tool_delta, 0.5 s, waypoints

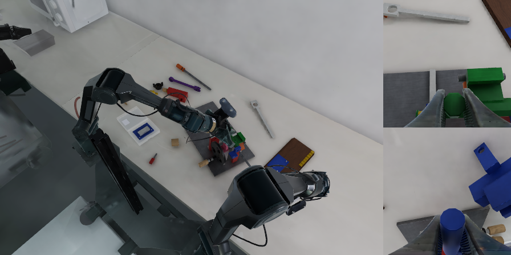R 240 809 347, -37 85 37, -87 -18 -45, 17. L 141 771 542, 63 71 33, 46 1 -89, 18. Camera 907, 0 81 58, 100 0 0

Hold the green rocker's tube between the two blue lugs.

R500500500501500499483 L493500501500500500482
